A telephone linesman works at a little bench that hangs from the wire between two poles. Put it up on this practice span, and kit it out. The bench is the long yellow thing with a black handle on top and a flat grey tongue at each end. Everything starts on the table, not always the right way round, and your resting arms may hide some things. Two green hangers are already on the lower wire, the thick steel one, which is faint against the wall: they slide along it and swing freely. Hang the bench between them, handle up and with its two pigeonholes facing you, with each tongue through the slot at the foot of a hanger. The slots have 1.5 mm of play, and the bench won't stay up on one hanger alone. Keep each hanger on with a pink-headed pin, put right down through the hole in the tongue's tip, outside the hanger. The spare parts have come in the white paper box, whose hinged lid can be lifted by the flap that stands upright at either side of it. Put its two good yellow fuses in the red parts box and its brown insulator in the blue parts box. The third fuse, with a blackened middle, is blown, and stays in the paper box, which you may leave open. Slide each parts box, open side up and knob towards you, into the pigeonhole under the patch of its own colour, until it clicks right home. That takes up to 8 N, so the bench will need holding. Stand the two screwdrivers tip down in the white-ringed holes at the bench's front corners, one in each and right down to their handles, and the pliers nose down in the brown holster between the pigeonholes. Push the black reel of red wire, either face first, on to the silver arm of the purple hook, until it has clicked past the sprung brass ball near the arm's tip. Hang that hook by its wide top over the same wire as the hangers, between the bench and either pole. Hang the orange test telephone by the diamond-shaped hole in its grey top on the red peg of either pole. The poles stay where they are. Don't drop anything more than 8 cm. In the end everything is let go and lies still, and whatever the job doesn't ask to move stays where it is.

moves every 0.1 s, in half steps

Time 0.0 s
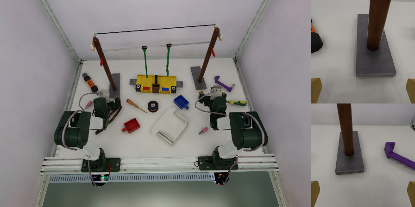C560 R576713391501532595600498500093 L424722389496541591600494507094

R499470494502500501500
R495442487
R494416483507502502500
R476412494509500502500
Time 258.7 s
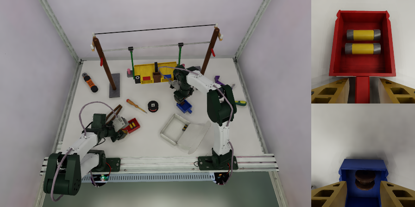C560 R532726386495600496576506564034 L452733339561571535554494416032

R504518493497500495500
R504516493497500495500
R506516492497500495500
R506516492495500495500
R506516492495500495500
R506516492495500495500
R506516492495500495500
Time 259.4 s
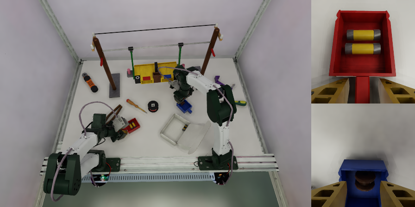C560 R532726386496600497576505564034 L452733339561571535554494416032

R506516492495500495500
R504512493497500495500
R504508493
R503504495
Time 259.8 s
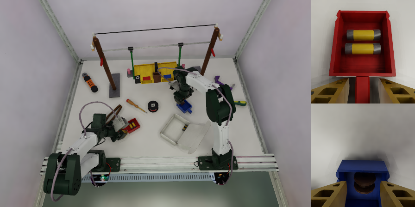C560 R533728385497600495576505564034 L452733339561571535554494416032

R503502495
R501502496
R501502496
R501502496
R501502496
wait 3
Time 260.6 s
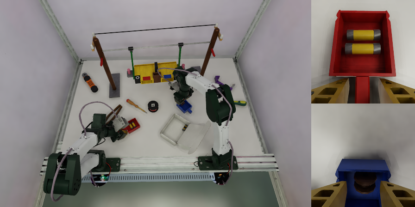C560 R533728385498600495576505565034 L452733339561571535554494416032

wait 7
R505496497
R509494496502502501500
R509500496
R508498500505502503500
R502496508507502504500
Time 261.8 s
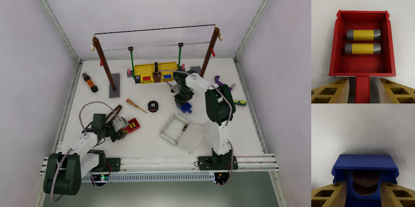C560 R534731382500600492576505565034 L452733339561571535554494416032

R499494513507502504500
R499494511507500504500
R499500511507500504500
R500506508505502505500
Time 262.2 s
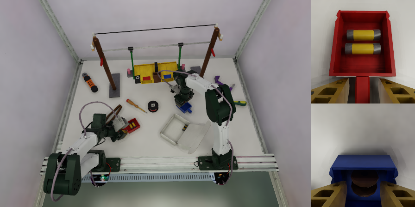C560 R534731382500600492576505565034 L452733339561571535554494416032

R500508508
R500506508
R500506506
R500506506
R500506506
R500506506
R498506507
R498506507
R500506506
R500506506
R500506506
R500506506
R500506506
R500506506
R498506507
R500506506
R500506506
R500506506
R498506507
R500506506503500503491
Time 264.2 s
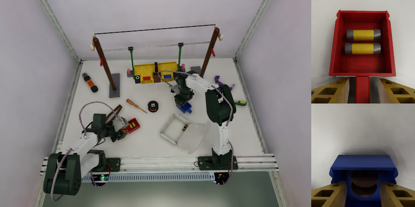C560 R534732382499600493576505565032 L452733339561571535554494416032

R500506506503500503491
R500504508503500503495
R498500507
R498500507
R498500509
R500500508
R500500508
R498500509
R498502509
R498500509
R498500509503502503492
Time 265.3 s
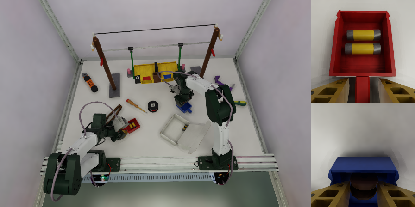C560 R534732382499600494576505565026 L452733339561571535554494416032

R500500508503502503492
R498500509503502503493
R498500509
R498500507
R500500508
R500500508
R500500508
R498500507
R498500507
R500500506
R499500504
R499500504
R499500504
R499500504
R499500504
R499500504
R499500504
R499500504
R496452509507500504490
R495404514514500505490
